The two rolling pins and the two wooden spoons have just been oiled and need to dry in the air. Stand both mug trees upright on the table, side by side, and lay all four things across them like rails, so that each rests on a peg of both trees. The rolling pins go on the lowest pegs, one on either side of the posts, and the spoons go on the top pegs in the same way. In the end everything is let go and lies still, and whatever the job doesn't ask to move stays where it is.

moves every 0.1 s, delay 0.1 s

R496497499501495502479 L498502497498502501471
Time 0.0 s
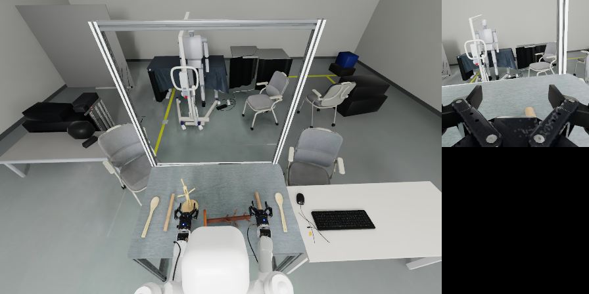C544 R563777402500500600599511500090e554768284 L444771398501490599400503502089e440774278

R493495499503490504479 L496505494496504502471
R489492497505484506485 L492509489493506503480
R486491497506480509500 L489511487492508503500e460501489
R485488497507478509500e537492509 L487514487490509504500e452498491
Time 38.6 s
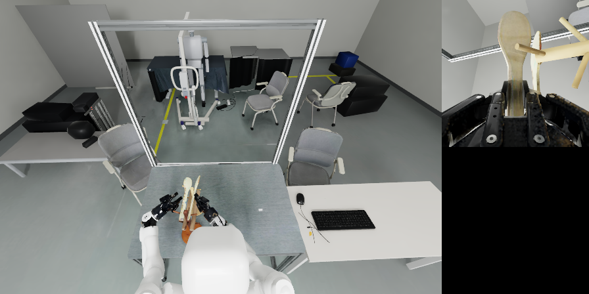C544 R459742392434474570466594502022e537762304 L430744394577474558535594496049e412762302

R498502499 L444496500
R498499499e513496512 L458495500
R498499499e516495515 L469495501
L485496501
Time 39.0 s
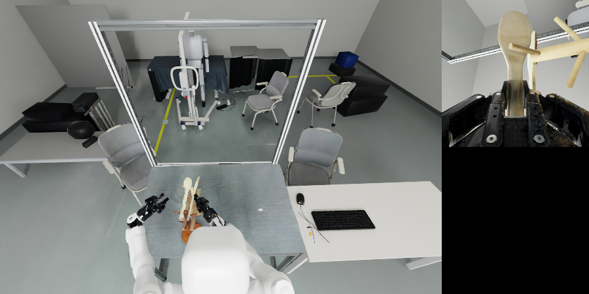C544 R459742392434474570465594502022e539761306 L414744393577474559535594496049e403757303

L494496502
L499496502
L499496502
L499497501
L499497501
L499497501
L499498501
L499498501
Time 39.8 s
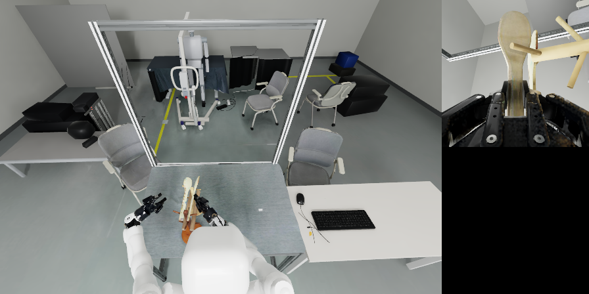C544 R458742392433474570466594502022e541760308 L412743393576474559535594497049e401756303

L499498501
L499498501
L499498501
L499498501
L499498501
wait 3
R500500500500500500529
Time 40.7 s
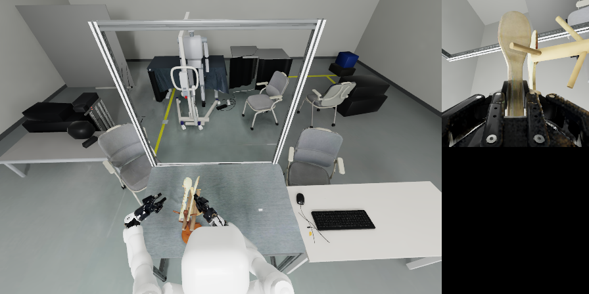C544 R458742392433474570466594502022e541760308 L412743393576474559535594497049e401756303

R500500500500500500529
R500500500500500500524
R500500500500500500506e506498505
R512500497e518500503
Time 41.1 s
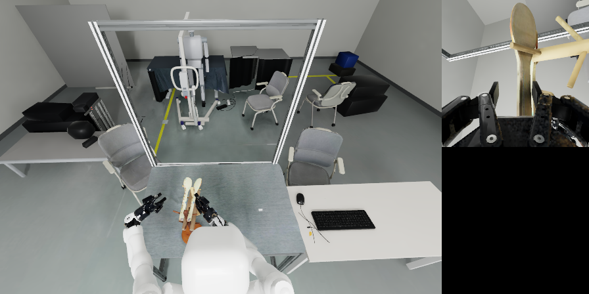C544 R458742392434474570465594502049e543760308 L412743393576474559535594497049e401756304

R524500495
R541502491
R552503488
R557504488
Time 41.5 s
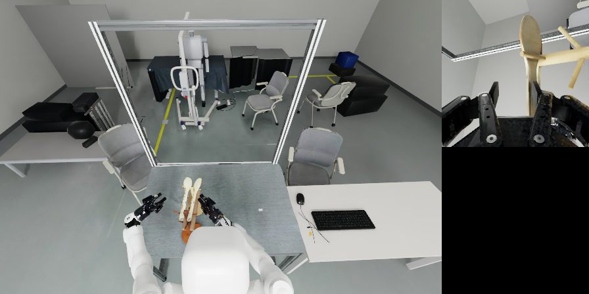C544 R472742389433473569465594503049e555761306 L412743393576474559535594497049e401756304

R554503488
R541503491
R529503493
R514501496
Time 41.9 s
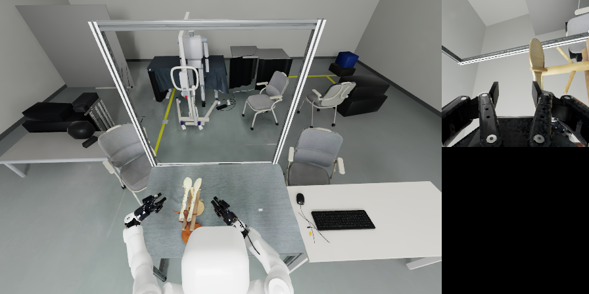C544 R489742385433474570466594502049e568761300 L412743393576474559535594497049e401756304

R505500499
hold
hold
hold
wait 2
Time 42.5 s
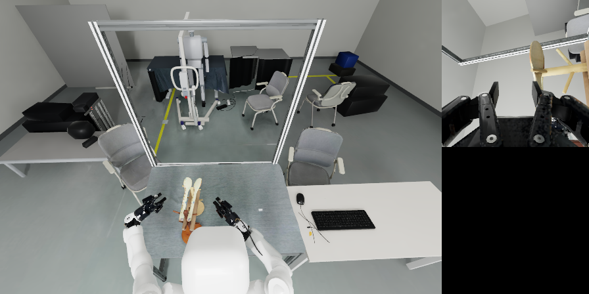C544 R490742385433474570466594503049e570761299 L412743393576474559535594497049e401756304

hold
hold
hold
hold
